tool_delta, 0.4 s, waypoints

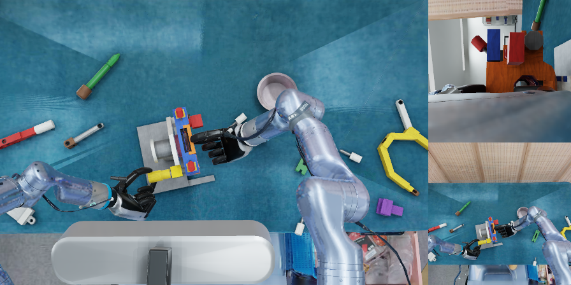R -50 991 167, -98 -1 19, -1 100 0, 35, tips -17 92 118, -34 117 143, -35 76 91, -47 74 74, -61 70 60. L -153 1034 87, 44 44 79, 16 82 -55, 37, tips 10 93 122, 30 120 147, 31 83 91, 43 84 73, 56 79 58. Camera 1152, 0 99 16, 100 0 0

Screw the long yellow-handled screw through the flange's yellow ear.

R500500500500500500465t500500501i500499500 L506500499459501471507t500500499i500500500
